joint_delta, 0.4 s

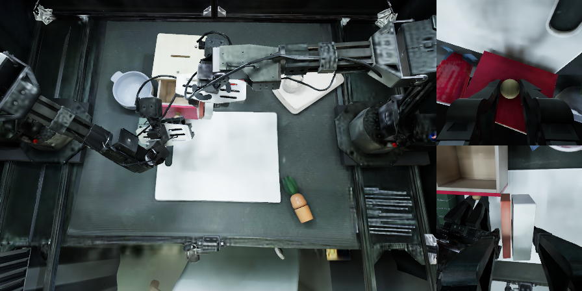R joints -2 17 -11 -6 73 93, 27 15 176, 10 15 -98, -3 -99 -15, 32. L joints -22 18 32 60 64 -160, 32 102 57, 75 -23 -62, 2 94 -33, 19. Camera -240 -10 775, 26 -1 -97, 1 -100 1

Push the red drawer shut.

R459592375507502461468 L467514482487520488481
